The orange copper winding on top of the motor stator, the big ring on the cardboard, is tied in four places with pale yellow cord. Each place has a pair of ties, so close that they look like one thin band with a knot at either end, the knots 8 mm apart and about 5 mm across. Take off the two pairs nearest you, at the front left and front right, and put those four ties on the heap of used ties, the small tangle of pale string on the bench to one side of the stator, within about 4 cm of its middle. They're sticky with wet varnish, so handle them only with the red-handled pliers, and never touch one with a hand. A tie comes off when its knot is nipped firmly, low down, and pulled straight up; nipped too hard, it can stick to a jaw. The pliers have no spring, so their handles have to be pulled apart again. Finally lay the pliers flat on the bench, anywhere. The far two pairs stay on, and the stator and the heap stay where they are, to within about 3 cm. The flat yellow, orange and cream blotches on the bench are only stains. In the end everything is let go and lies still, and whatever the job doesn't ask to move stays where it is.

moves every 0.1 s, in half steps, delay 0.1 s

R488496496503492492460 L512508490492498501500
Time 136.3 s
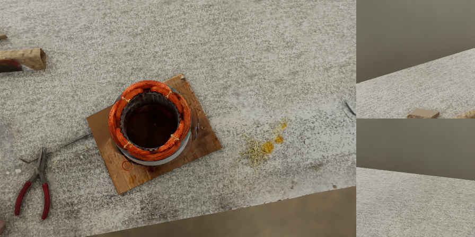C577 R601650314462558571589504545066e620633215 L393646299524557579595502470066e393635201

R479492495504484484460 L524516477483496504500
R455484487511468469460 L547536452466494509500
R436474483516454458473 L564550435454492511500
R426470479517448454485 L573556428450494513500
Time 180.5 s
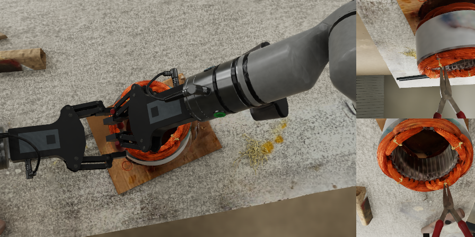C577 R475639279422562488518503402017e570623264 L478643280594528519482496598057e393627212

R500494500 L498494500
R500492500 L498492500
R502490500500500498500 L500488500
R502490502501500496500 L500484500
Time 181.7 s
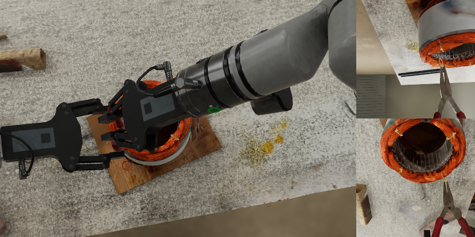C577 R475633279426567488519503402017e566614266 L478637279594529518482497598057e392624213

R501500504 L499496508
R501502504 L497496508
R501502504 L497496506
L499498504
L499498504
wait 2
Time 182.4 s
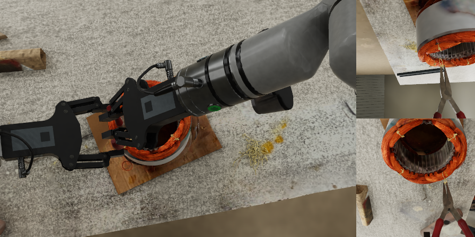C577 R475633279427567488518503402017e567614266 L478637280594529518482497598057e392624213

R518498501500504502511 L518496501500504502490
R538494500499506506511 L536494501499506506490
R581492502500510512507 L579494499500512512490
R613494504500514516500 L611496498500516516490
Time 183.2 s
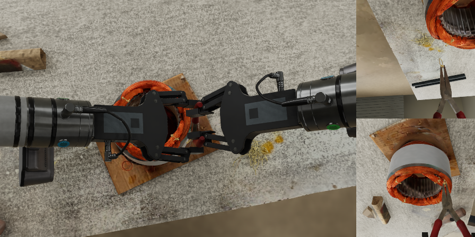C577 R506633280416554500503505400023e592630254 L509637281590544505497497600057e404615236

R629544503497518520500 L630542499501520520490
R625558502497518518500 L624556496501520518490
R599576498496514516500 L600576494500516514490
R577588497496512512500 L578586493500512512490
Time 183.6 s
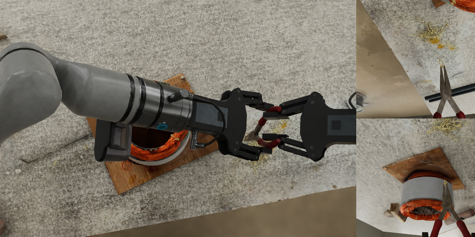C577 R532642281410543511491506401023e604643236 L533647282583555494509497599057e424611251

R543584498495508507500 L546582492499506508490
R522572499495504503500 L525572496
R506550499e499514476 L509550495
R502532498e503506480 L505532495
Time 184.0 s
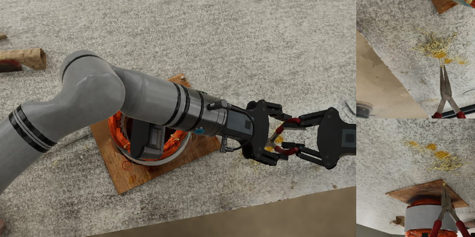C577 R540657281409539514487504401023e604651226 L541662281580559491513497599057e434617254

R500512500 L504512499
R500504502 L502504498
hold
hold
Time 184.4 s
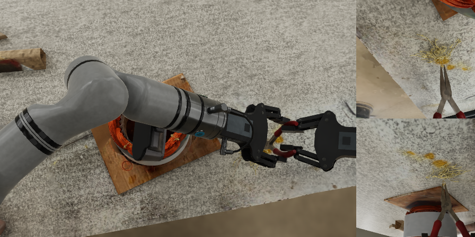C577 R540660281409539514487503401023e604651224 L541665281580559491513497599057e434619254

R502500500500502512519 L502500498500502500514
R504498501502502525519
R502498498501500518516 L503500496500502500496
R500500500499500506506 L503498496500500500489
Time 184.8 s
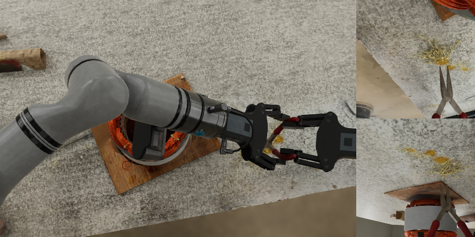C577 R540660281406530514486503401035e603653223 L541665281580559491514497599066e435619254

R500500502500500500506 L502498498500500500490
R500500502500500500506 L500498500500500500491
R500500502500502500506
R500500502500502500506
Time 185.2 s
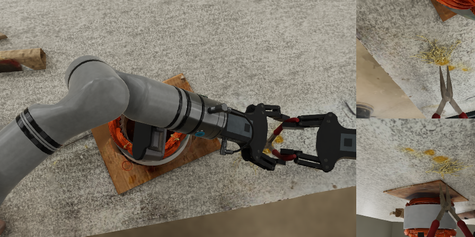C577 R540660281405529514486503401035e602653223 L541665281580559491514497599066e435619254

R500500502500500500506
R502500502500500500506
R502500500500500500506
R500502500500500500506
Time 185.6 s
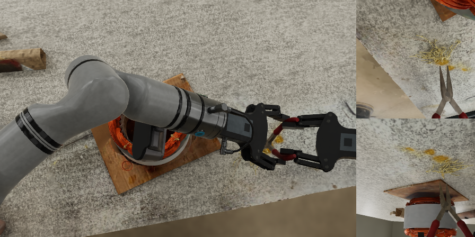C577 R540660281405529514486503401035e602653223 L541665281580559491514497599066e434618254

R500502500500500500506
R498484500500500500506 L498482498
R494468499500500498506 L496466497
R476434501503496496506 L478432499501498494490
R460412500503494494506 L460410498501496492490
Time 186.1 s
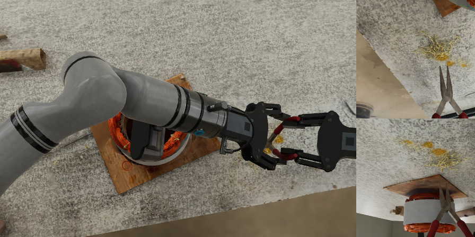C577 R539655280405530514486502401035e603652225 L540660281580559491513497599066e432616254

R435408501503490492506 L436406499499492490490
R417418500504488488506 L419416498500488488490
R401436498504486486506 L403434498500486486490
R395448497504484486506 L395446497500486486490
